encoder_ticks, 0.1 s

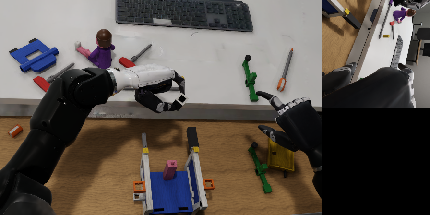R joints -12 -34 29 -8 -53 4 -19, 444 -122 111, 60 60 -53, 42 32 85, 76, tips -22 73 170, -24 160 175, -27 102 120, -46 104 116, -64 103 111. L joints -42 26 -27 18 7 -25 -39, 448 59 114, -25 -72 -65, 74 -57 34, 18, tips -5 94 163, -4 135 174, 7 99 121, 26 105 118, 44 109 116. Camera 8 192 713, 57 -13 -81, -2 -99 14
1906,1664,2376,1958,1449,2095,1829,76,-22,73,170,-24,160,175,-27,102,120,-46,104,116,-64,103,111,1567,2346,1741,2254,2132,1763,1608,18,-5,94,163,-4,135,174,7,99,121,26,105,118,44,109,116

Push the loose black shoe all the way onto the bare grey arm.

1908,1670,2373,1959,1443,2087,1830,82,-22,74,170,-24,160,175,-27,102,120,-46,104,116,-64,103,111,1470,2449,1501,2249,2107,1753,1797,0,-5,94,163,-4,135,174,7,99,122,26,105,118,44,109,116
